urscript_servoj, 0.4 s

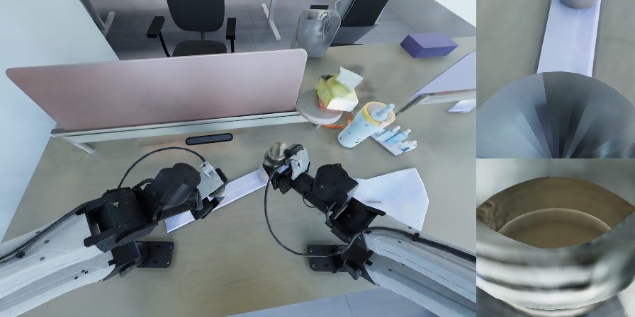R joints 38 64 15 28 1 0, 267 -102 136, 74 57 -36, 61 -79 0, 68. L joints -52 60 35 -25 0 0, 176 82 118, 38 -50 -78, -79 -61 0, 60. Camera 62 13 578, 44 0 -90, 2 -100 1
servoj([0.6712, 1.1249, 0.2691, 0.4944, 0.0193, 0.0055]) # right
rq_move(79) # right
servoj([-0.9142, 1.0556, 0.6026, -0.4402, 0.0026, 0.0033]) # left
rq_move(99) # left

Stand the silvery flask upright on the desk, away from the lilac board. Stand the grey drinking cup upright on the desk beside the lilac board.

servoj([0.6700, 1.0027, 0.3732, 0.2950, 0.0176, 0.0015]) # right
rq_move(89) # right
servoj([-0.9117, 1.0347, 0.7342, -0.5946, 0.0029, 0.0066]) # left
rq_move(108) # left
